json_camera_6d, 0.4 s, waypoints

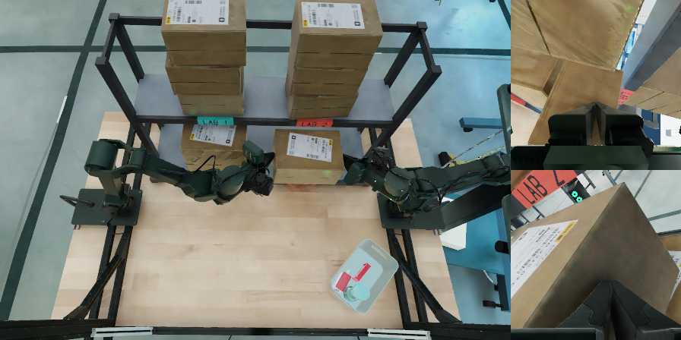R 259 -38 920, -69 -54 48, 64 -15 75, 0. L 47 -43 914, 71 -56 42, -4 -64 -77, 0. Camera 1028, 3 -43 -90
{"right": {"position": [0.259, -0.038, 0.920], "rotation": [0.338, -0.825, -0.453, 0.641, -0.151, 0.753], "gripper": 0.000}, "left": {"position": [0.047, -0.043, 0.914], "rotation": [-0.699, -0.532, 0.477, -0.040, -0.638, -0.769], "gripper": 0.000}}

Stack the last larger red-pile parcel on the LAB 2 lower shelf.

{"right": {"position": [0.265, -0.054, 0.930], "rotation": [0.423, -0.796, -0.432, 0.616, -0.097, 0.782], "gripper": 0.000}, "left": {"position": [0.057, -0.060, 0.923], "rotation": [-0.728, -0.506, 0.462, -0.048, -0.635, -0.771], "gripper": 0.000}}
